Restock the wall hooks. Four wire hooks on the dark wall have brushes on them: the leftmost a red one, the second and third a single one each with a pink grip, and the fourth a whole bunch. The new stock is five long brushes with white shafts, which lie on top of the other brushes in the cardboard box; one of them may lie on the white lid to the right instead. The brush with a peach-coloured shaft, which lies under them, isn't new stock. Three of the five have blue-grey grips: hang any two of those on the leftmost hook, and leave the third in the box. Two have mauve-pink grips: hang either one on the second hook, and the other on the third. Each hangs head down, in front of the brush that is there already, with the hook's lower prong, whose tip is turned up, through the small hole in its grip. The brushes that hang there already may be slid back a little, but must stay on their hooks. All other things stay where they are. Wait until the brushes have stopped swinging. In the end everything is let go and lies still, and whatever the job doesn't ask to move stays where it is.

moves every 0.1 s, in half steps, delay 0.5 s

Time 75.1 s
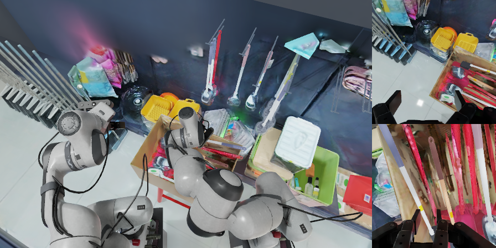C560 R518791398518598511436520426030e522672286 L419712376499588547600498506088e443664227

R590478451497516496500 L551550530497518517500
R598476449497518496500 L560558535498522521500
R585482454495514495500 L551552530498520519500
R588484453495514495500 L551554528498520519500
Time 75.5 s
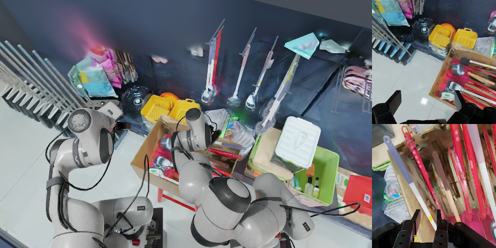C560 R528786394521597512430523432030e525669279 L424715377498589545600503500088e442662228

R593486454495516495500 L553558528498522519500
R603482454497518496500 L559562529498524521500
R590486459497514496500 L550554524500520518500
R592486461497514495500e513500473 L551558522499520516500
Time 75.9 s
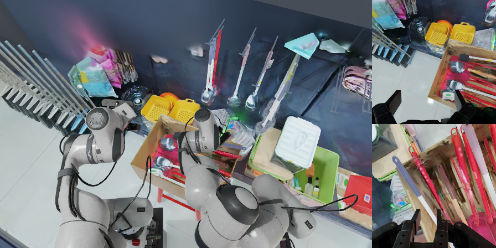C560 R539781390522597511425524438030e529667273 L432721380495590543599510490088e440659232

R598484460495514495500e509504474 L553560522501522516500
R608480459495516495500 L559566521500524518500
R597482464497512495500 L550558516501520514500
R599484465497510495500 L552560514501520514500
